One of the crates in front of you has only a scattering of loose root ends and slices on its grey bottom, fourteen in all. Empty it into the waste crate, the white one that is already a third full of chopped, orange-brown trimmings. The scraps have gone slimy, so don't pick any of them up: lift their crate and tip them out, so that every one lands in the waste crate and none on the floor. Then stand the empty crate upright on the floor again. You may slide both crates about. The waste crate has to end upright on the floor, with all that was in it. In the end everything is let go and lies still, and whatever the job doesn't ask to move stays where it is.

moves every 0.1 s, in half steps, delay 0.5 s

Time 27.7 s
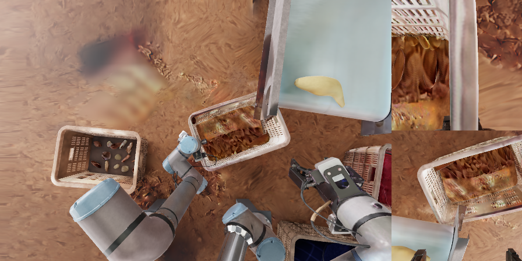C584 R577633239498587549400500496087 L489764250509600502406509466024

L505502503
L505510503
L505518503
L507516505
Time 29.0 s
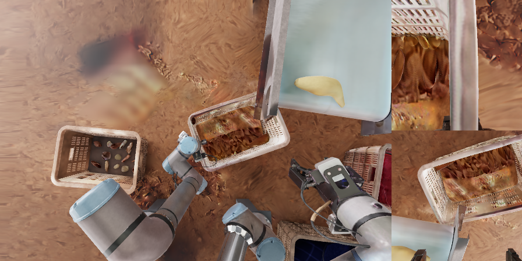C584 R577633239498587549400500496087 L489765250509600502406509466024

L498506514
L496504517500504500490
L495502521
L493498521
L490498528502506500490
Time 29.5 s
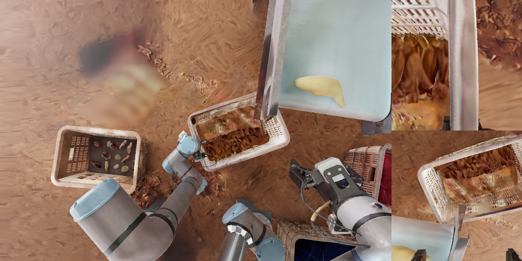C584 R577633239498587549400500496087 L489765250509600502406509466024

L484496533502508500490
L480496541502508500490
L500500500500500500490
L500500500
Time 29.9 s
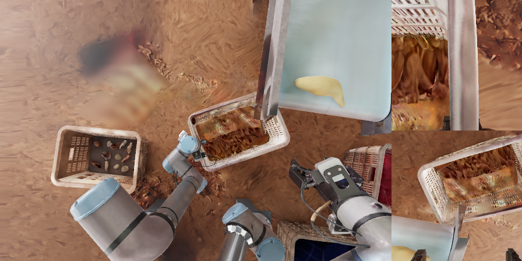C584 R577633239498587549400500496087 L489765250509600502406509467024

L505500491
L505498493
L503498493
L501496496
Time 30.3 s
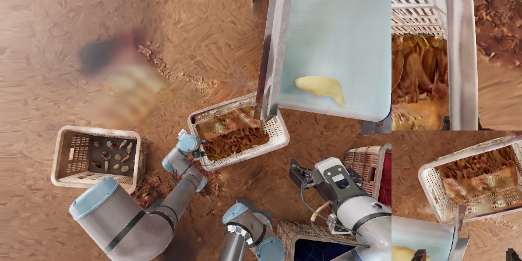C584 R577633239498587549400500496087 L488765251509600501405509469024

L502496498
L500496502
L501496504
L501496506
L501496508
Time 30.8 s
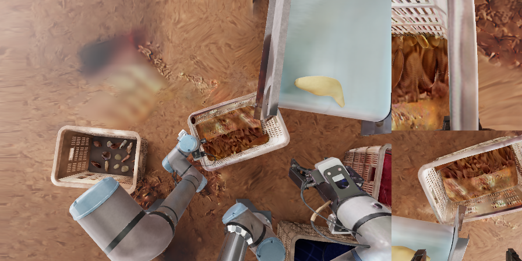C584 R577633239498587549400500496087 L488765251509600502406509468024

L501496510
L508496503
L513498492
L515496492
L513496492
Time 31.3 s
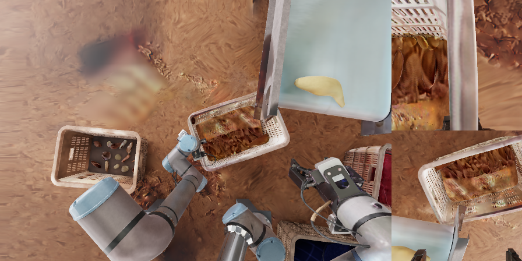C584 R577633239498587549400500496087 L488765251509600501406508468024

L513496492
L513496494
L510496499
L510496499
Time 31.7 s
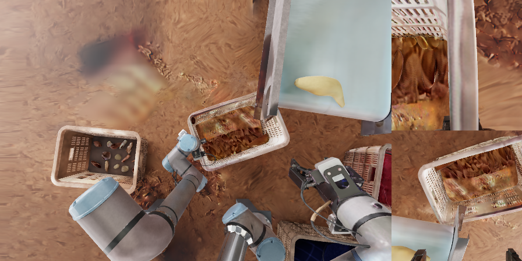C584 R577633239498587549400500496087 L488765251508600501406508468024

L510496499
L510496499500502498540
L510496499500502498540
L510496499500502498540
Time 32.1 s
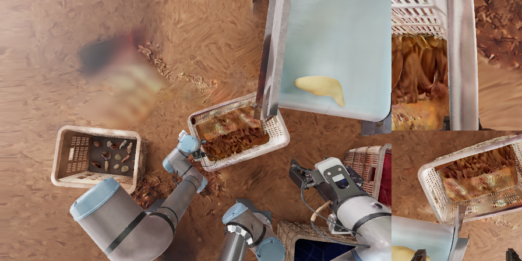C584 R577633239498587549400500496087 L489765250508600501406508468024

L510496499500502498540
L502498502502500500540
L502498502502500500538
L502498502502500500524
L500498502500500500524
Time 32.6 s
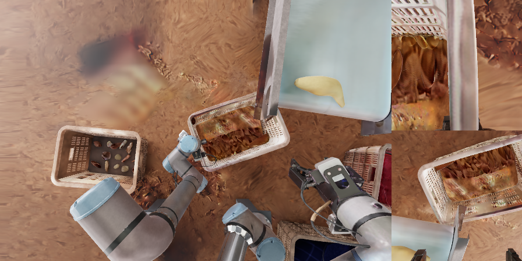C584 R577633239498587549400500496087 L490765250509600501406508468035

L500498500500500500513
hold
hold
hold
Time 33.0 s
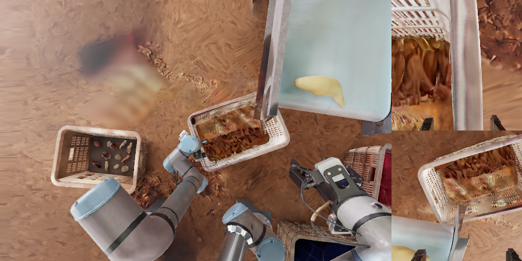C584 R577633239498587549400500496087 L490765250509600501405509469074

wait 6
R492506499
R482512501
R458528500496500501500 L500488500
R434544501494502501500 L498476500
R399566500490502501500 L496440501
R370584498488502502500 L492410501
R344602498486502502500 L470368504500504500500
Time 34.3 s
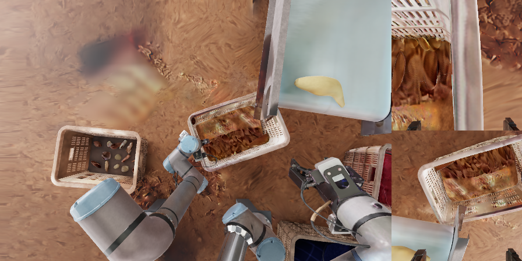C584 R577633239498587549400500496087 L490765250509600501405509469088

R325616495484502504500 L451336507500508500500
R315622492482504505500 L403332516500526500500
R307626489482504505500 L362340524500544500500
R304628486482504503500 L321366532498560500500
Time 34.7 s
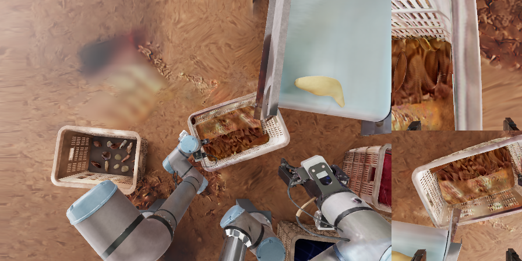C584 R568639239498589546400499496087 L490761250509600501405509469088

R302628484482504503500 L293392538498572500500
R301628480482504503500 L273416541498578500500
R301630478482504503500 L264434542498582500500
R300630474480504503500 L255450541498584500500
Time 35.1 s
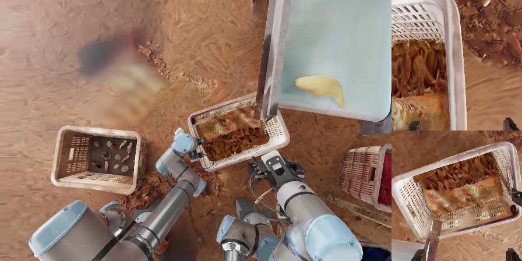C584 R550651239497591541400498497087 L484745251509600501404509473088

R300628470480502503500 L253460541498586500500
R299628466480502503500 L251468538498586500500
R299626464480502503500 L249474538498586500500
R299624462482504503500 L246480534498586500500
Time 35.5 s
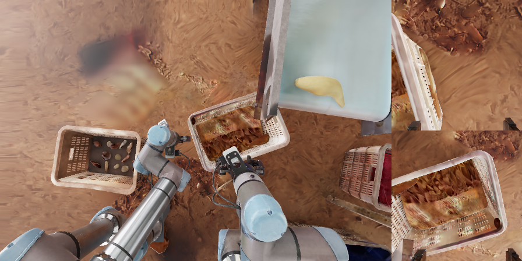C584 R527666238496594534400496499087 L461731256508600498400508500088

R300624460482504503500 L246486532498586500500
R300622456482504505500 L245492528498584500500
R301622452482504505500 L245494526498584500500
R300620446484502504500 L245500524496582501500
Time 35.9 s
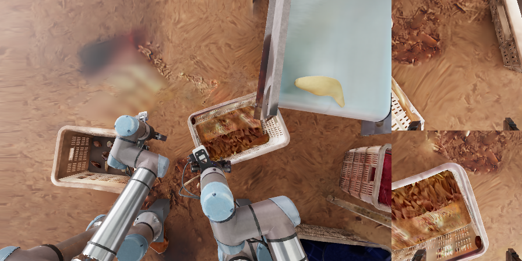C584 R503681235495596526400495501087 L432725262507600495407508535088

R302620442484502504500 L245502522496580501500
R303618435484502502500 L244508519496578501500
R302618431484502502500 L244512517498576500500
R303616425484504502500 L243518513498574500500
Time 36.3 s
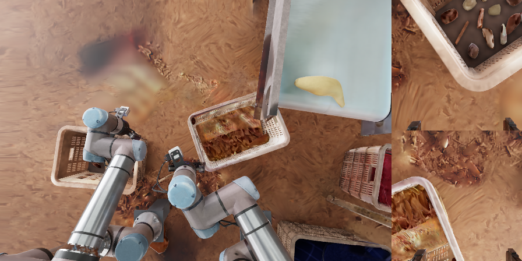C584 R479696230494598519400493503087 L402723266504600492425508565088

R305614421486504502500 L245524510498570500500
R306612415486502502500 L244534506498566500500
R309610410488502502500 L246542506498562502500
R317604405488502504500 L254554503498558502500
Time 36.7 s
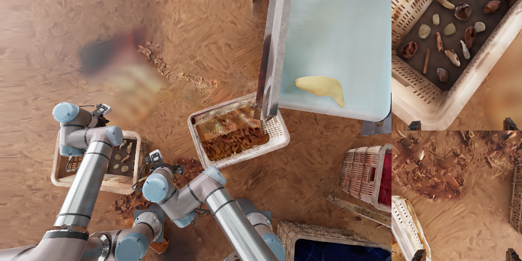C584 R452712223492599512400492504087 L367723270501600490454509588088

R324600402490502503500 L260562500498552500500
R341590406492502503500 L283572497498544500500
R358580411494502501500 L305576496498534500500
R382566422 L341576492498524500500
